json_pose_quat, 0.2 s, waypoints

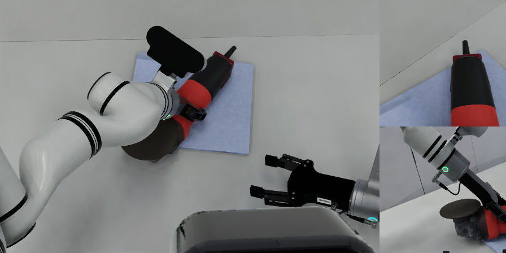R 348 -81 118, 38 89 -26, 87 -44 -22, 63. L 526 47 67, 52 -25 -82, -60 -78 -14, 63. Camera -22 52 922, 50 -1 -87, -3 -100 0
{"right": {"position": [0.348, -0.081, 0.118], "rotation": [0.391, -0.711, -0.355, -0.465], "gripper": 0.063}, "left": {"position": [0.526, 0.047, 0.067], "rotation": [0.030, 0.895, -0.327, 0.301], "gripper": 0.063}}

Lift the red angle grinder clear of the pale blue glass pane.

{"right": {"position": [0.341, -0.080, 0.121], "rotation": [0.410, -0.719, -0.337, -0.448]}, "left": {"position": [0.530, 0.049, 0.068], "rotation": [0.053, 0.902, -0.313, 0.294]}}
